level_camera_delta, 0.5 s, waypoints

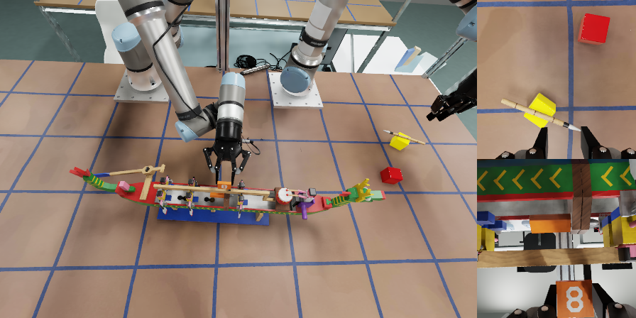R -5 503 217, -4 26 -96, 100 0 -5, 35. L 721 486 474, 0 100 0, -100 0 -3, 33. Camera 706, 6 86 50, 100 -6 0

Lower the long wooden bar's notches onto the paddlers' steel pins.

R500506500500500500465 L500500500500500500501
